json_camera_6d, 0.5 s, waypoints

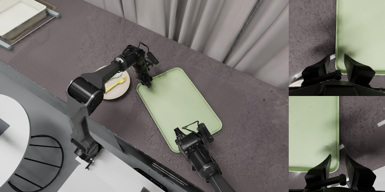R 171 215 764, 14 32 94, 46 82 -35, 39. L 1 -74 912, 17 38 91, 47 78 -41, 42. Camera 802, 0 -46 -89
{"right": {"position": [0.171, 0.215, 0.764], "rotation": [0.876, -0.481, 0.029, 0.460, 0.817, -0.348], "gripper": 0.039}, "left": {"position": [0.001, -0.074, 0.912], "rotation": [0.864, -0.502, 0.042, 0.473, 0.779, -0.412], "gripper": 0.042}}

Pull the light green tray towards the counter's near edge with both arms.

{"right": {"position": [0.170, 0.226, 0.784], "rotation": [0.878, -0.478, 0.031, 0.458, 0.818, -0.347], "gripper": 0.039}, "left": {"position": [0.000, -0.063, 0.933], "rotation": [0.869, -0.493, 0.047, 0.466, 0.782, -0.415], "gripper": 0.041}}
